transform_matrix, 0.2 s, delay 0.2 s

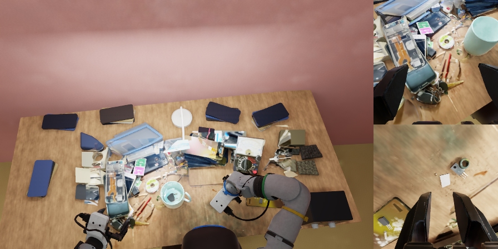R 235 -111 41, -3 1 -100, 72 69 -2, 25. L 164 269 176, 75 -33 -57, -39 -92 3, 82. Camera 35 49 1030, 45 -2 -89, -6 -100 -1
right matrix: -0.693 0.720 -0.029 0.235 0.720 0.694 0.007 -0.111 0.026 -0.016 -1.000 0.041; gripper: 0.025
left matrix: 0.538 -0.386 0.749 0.164 -0.198 -0.922 -0.333 0.269 0.819 0.031 -0.572 0.176; gripper: 0.082

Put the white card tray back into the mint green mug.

right matrix: -0.696 0.718 -0.024 0.237 0.718 0.696 0.022 -0.106 0.032 -0.002 -0.999 0.044; gripper: 0.027
